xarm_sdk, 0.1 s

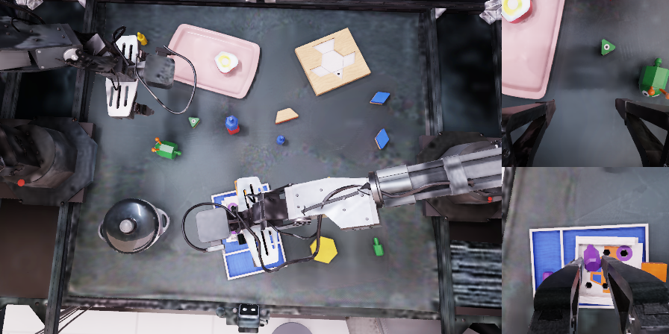R -133 30 92, -21 45 -87, 96 25 -10, 16. L 143 228 90, 5 -25 -97, -100 3 -6, 69. Camera -104 4 708, 15 1 -99, 4 -100 0
right.set_servo_cartesian([-133.0, 29.6, 92.5, -173.3, -29.2, 101.2])
right.set_gripper_position(197)
left.set_servo_cartesian([143.0, 227.5, 90.3, -176.5, -14.6, -92.5])
left.set_gripper_position(850)

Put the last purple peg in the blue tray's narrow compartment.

right.set_servo_cartesian([-155.6, 22.2, 85.5, -171.8, -40.1, 99.9])
right.set_gripper_position(11)
left.set_servo_cartesian([143.1, 227.4, 90.5, -176.5, -14.6, -92.5])
